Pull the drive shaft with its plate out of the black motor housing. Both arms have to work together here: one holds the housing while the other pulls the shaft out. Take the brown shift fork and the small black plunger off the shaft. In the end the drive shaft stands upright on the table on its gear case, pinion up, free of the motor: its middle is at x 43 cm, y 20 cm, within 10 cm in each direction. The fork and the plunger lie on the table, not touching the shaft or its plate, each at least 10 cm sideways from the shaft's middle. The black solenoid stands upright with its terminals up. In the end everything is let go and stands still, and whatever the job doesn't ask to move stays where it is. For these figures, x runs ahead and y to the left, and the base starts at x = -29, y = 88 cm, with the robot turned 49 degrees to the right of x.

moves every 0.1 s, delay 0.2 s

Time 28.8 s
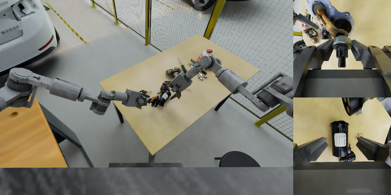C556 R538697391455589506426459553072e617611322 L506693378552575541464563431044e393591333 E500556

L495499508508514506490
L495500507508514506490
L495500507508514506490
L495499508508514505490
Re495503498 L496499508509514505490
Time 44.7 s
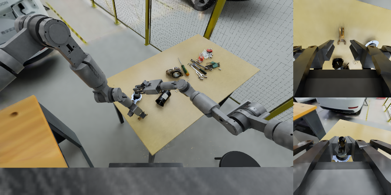C556 R485688399428558538546500589015e590623304 L495701356523594525427500568041e446548331 E500556

L483503534495492502500e502503499
L478500537494490503500e502503500
L475497537495489504500e502503499
L474494534496491505500e502503500
L478493525497493505500e501503500
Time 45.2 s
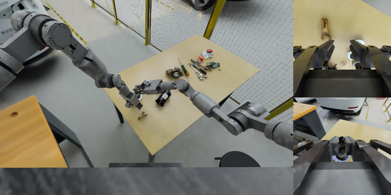C556 R485688399428558538546500589015e590623304 L486701372517597520416503554041e446548331 E500556

L486495514498496504500e501502500
L494498505e500501500
hold
hold
hold
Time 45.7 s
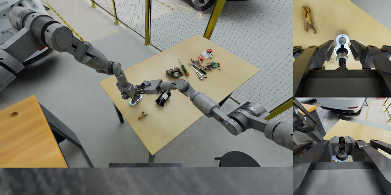C556 R485688399428558538546500589015e590623304 L479699381509598517411500546041e447550331 E500556

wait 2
L500506502
L500511504500501500500
L500513503
L500513502
L500513502500501500500
L500513502
